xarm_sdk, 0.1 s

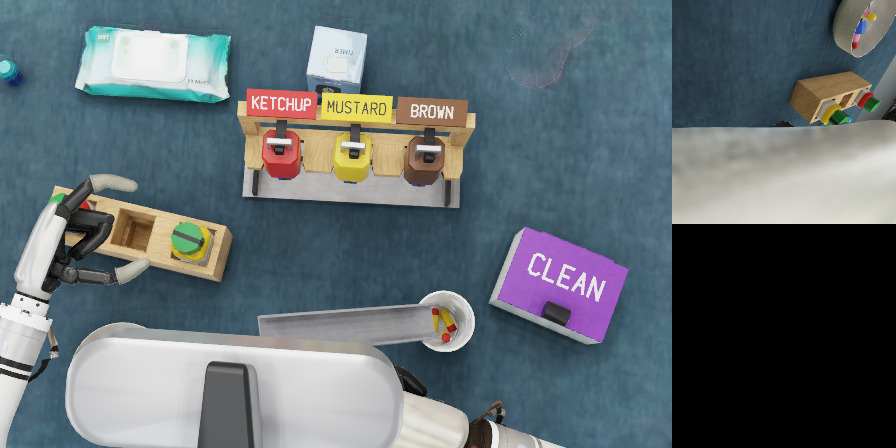R 210 -2 169, 40 60 -69, -13 78 61, 17, tips -16 98 115, -34 119 142, -32 81 87, -42 81 67, -56 83 55. L 356 253 221, 22 -97 6, 97 22 11, 75, tips -2 81 134, 11 150 146, 18 80 84, 35 78 77, 50 82 63. Camera 205 21 1124, 18 1 -98, 5 -100 0
right.set_servo_cartesian([210.5, -2.2, 169.1, 138.7, 22.8, 170.5])
right.set_gripper_position(138)
right.move_thumb(-16.2, 97.7, 114.5)
right.move_index(-34.5, 118.8, 142.4)
right.move_middle(-32.1, 80.6, 86.9)
right.move_ring(-42.2, 81.1, 66.9)
right.move_little(-56.3, 83.4, 54.5)
left.set_servo_cartesian([355.6, 253.3, 221.3, 61.2, 82.8, -15.9])
left.set_gripper_position(622)
left.move_thumb(-1.6, 80.6, 134.4)
left.move_index(10.5, 149.6, 146.2)
left.move_middle(18.2, 80.0, 84.2)
left.move_ring(35.1, 78.5, 76.9)
left.move_little(50.1, 82.4, 63.4)

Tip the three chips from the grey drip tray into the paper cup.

right.set_servo_cartesian([209.7, -5.2, 175.0, 135.6, 21.8, 169.2])
right.set_gripper_position(0)
right.move_thumb(-16.2, 97.6, 114.6)
right.move_index(-34.4, 118.0, 142.2)
left.set_servo_cartesian([355.5, 253.2, 221.3, 61.3, 82.8, -15.8])
left.set_gripper_position(670)
left.move_thumb(-1.6, 80.7, 134.3)
left.move_index(10.6, 149.3, 146.2)
